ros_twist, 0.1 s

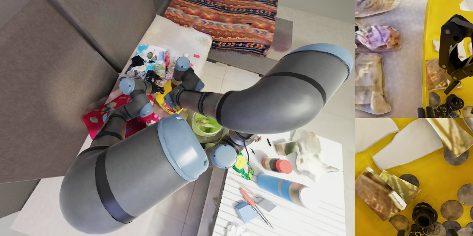R 463 30 38, 2 16 -99, -98 -21 -6, 41. L 469 110 101, 43 -45 -78, -63 -77 11, 4. Camera 43 44 785, 28 -4 -96, -5 -100 3

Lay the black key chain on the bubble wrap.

right_twist: {linear: {x: -0.001, y: 0.011, z: -0.058}, angular: {x: 0.00, y: 0.00, z: 0.00}}
right_gripper: {position: 0.040}
left_twist: {linear: {x: 0.000, y: 0.000, z: 0.000}, angular: {x: 0.00, y: 0.00, z: 0.00}}
left_gripper: {position: 0.000}
